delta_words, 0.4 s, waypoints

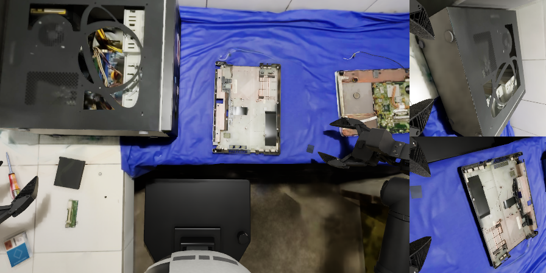R 400 743 58, -49 83 28, 40 -7 91, 92. L -445 604 -28, 32 56 77, 92 0 -39, 92. Camera 843, 3 100 8, 100 -3 0

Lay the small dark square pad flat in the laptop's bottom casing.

R right 9 down 40 near 38 tipnear 5 ccw 8 tipright 2
